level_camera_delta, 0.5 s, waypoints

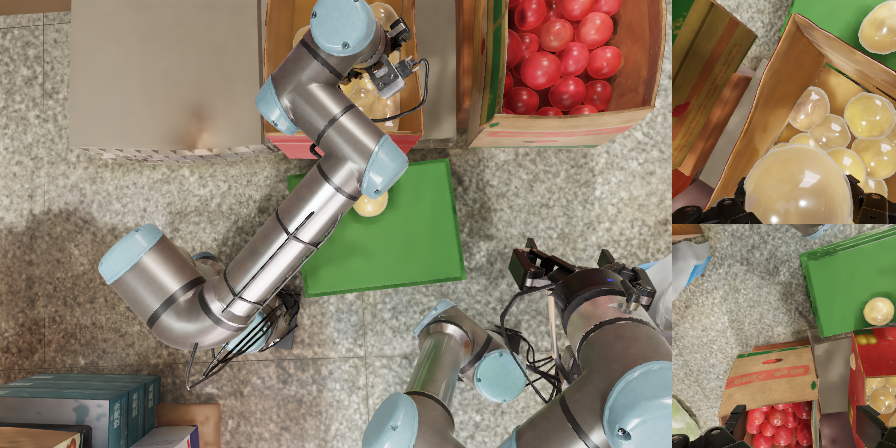R 235 691 12, 8 89 45, -99 1 16, 88. L -5 912 358, 13 97 22, -84 23 -50, 73. Camera 1205, -9 99 7, 100 9 0

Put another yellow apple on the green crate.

L461459290493479465460
